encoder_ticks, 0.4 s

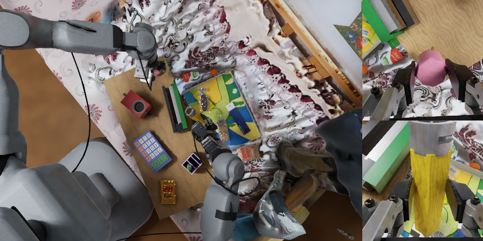R joints -10 48 -32 88 12 -18 -55, 521 -25 194, 17 62 -77, 96 5 26, 37. L joints 133 50 -77 -87 -14 -15 55, 512 220 209, 5 -10 -99, -63 77 -11, 36. Camera 438 -45 1390, 2 5 -100, 78 -63 -1
1929,2591,1682,3052,2189,1842,1422,37,3558,2613,1176,1059,1894,1883,2670,36

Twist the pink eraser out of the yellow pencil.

1929,2591,1682,3052,2189,1842,1422,0,3607,2655,1193,1117,1886,1914,2684,0
